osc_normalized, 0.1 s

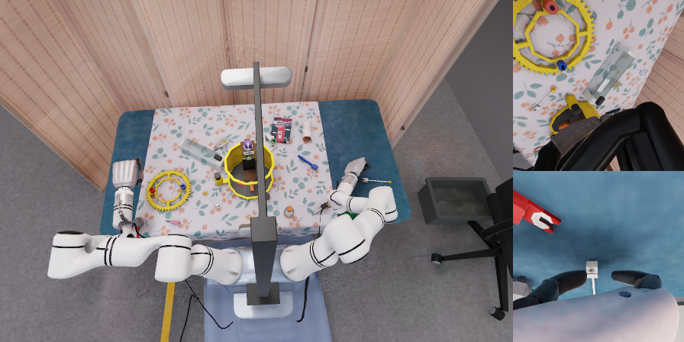R 413 -496 30, -7 -50 -87, 99 -16 1, 29, tips -8 97 120, -22 121 148, -26 82 95, -39 82 75, -57 86 66. L 382 439 260, 50 -44 -75, 86 11 51, 0, tips 11 98 103, 37 112 135, 39 81 90, 54 82 79, 65 87 60. Camera -183 14 1245, 48 -2 -88, -6 -100 -2

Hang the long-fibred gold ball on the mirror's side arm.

[-0.006, -0.015, -0.017, 0.000, 0.000, 0.000, 0.32, 0.000, 0.000, 0.000, 0.000, 0.000, 0.000, 0.000, 0.000, 0.000, 0.000, 0.000, 0.000, 0.000, 0.000, 0.000, 0.000, 0.000, 0.000, 0.000, 0.000, 0.000, 1.00, 0.000, 0.000, 0.000, 0.000, 0.000, 0.000, 0.000, 0.000, 0.000, 0.000, 0.000, 0.000, 0.000, 0.000, 0.000]
